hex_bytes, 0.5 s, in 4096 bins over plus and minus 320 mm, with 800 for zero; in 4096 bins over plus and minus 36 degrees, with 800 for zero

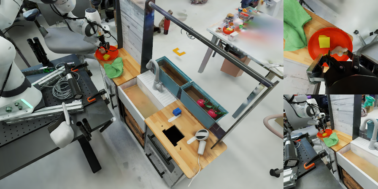R -303 897 1113, 4 99 9, -88 -1 47, 68. Camera 927, 1 80 60, 100 -1 0

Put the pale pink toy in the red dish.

8047FF7FD7F4803800079
